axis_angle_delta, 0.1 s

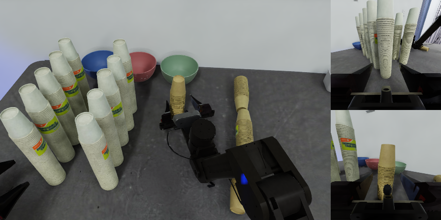R 604 -42 83, 93 36 9, 35 -93 5, 76. L 298 328 102, 77 -63 -11, -63 -77 0, 76. Camera 72 -47 607, 68 7 -73, 10 -100 0

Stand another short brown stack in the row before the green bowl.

right position: -1.6 -1.0 1.2; rotation: -0.92 0.04 0.38 10.2; gripper: 7.6
left position: 0.0 0.0 0.0; gripper: 7.6
